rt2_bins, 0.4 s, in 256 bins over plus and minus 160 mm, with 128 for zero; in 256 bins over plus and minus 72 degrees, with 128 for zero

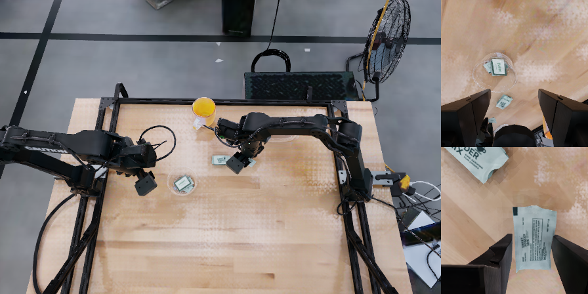R 110 -90 52, -1 0 -100, 76 -65 -1, 31. L 16 233 175, 16 -26 -95, 83 55 -1, 56. Camera -291 -1 1050, 41 1 -91, 2 -100 0

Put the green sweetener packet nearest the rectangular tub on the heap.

0 136 190 127 128 128 185 169 128 128 128 128 128 128 75
